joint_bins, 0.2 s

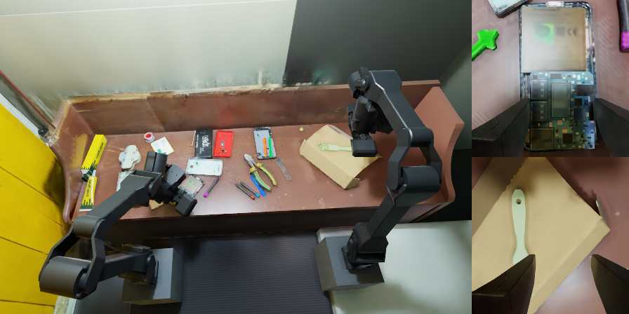R joints -3 102 92 -83 10 99, 312 -355 158, -6 -17 -98, -98 20 2, 41. L joints -14 73 32 -28 11 25, 235 219 33, 29 -28 -92, -65 -76 2, 42. Camera -138 41 854, 52 -2 -85, -7 -100 -2

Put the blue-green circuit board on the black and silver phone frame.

128 128 128 128 128 128 119 127 127 125 131 127 124 0
